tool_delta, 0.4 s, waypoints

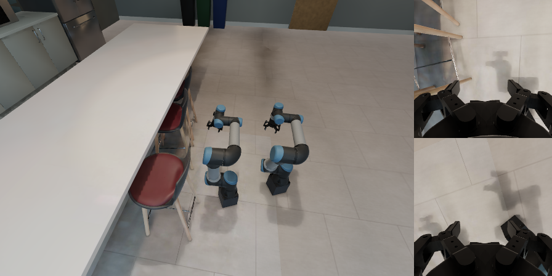R 590 1278 1354, -2 100 0, 88 2 -47, 85. L 61 1261 1348, -18 97 14, 97 20 -16, 85. Camera 1746, 0 71 70, 100 0 0

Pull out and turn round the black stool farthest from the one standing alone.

R500500500 L631410543531512455500
